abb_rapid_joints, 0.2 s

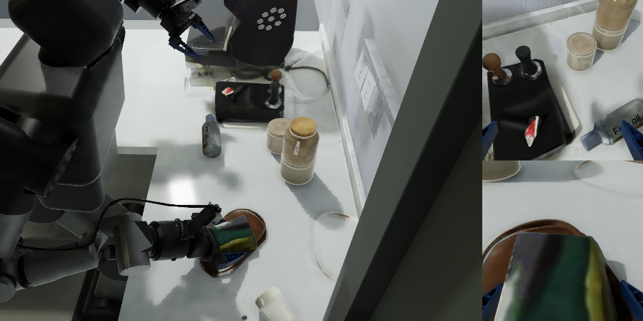R joints 22 -19 16 -129 155 -36 71, 340 -108 22, 76 40 -50, 47 -88 0, 101. L joints 35 41 71 -129 -72 -80 -57, 242 416 260, 75 -31 -58, -38 -93 0, 101. Camera 373 -691 912, -1 70 -72, 100 2 0
T_ROB_R: MoveAbsJ [22.3,-18.5,15.8,-129.2,155.4,-35.7,70.6], vmax, fine, tool0;
T_ROB_R: g_MoveTo 101.0;
T_ROB_L: MoveAbsJ [35.0,40.9,71.2,-128.5,-71.5,-80.4,-57.1], vmax, fine, tool0;
T_ROB_L: g_MoveTo 101.0;

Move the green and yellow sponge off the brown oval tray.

T_ROB_R: MoveAbsJ [21.9,-17.3,15.9,-128.7,156.4,-35.9,70.7], vmax, fine, tool0;
T_ROB_R: g_MoveTo 65.7;
